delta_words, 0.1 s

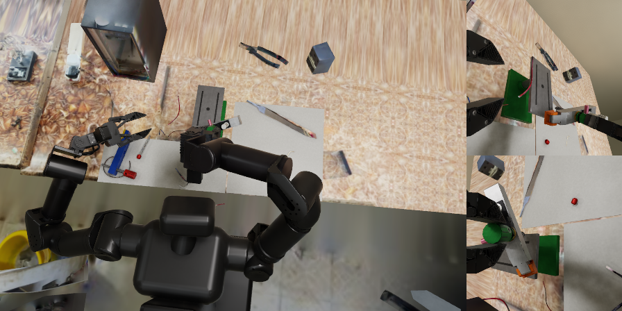R -76 1198 438, 18 82 54, -98 11 16, 29. L -319 1250 485, 79 40 46, 33 36 -87, 48. Camera 1445, 0 96 28, 100 0 0

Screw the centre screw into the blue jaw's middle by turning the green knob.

R left 2 ccw 4 tipright 1 close 29 L left 13 away 2 tipnear 4 ccw 1 tipleft 1 open 1
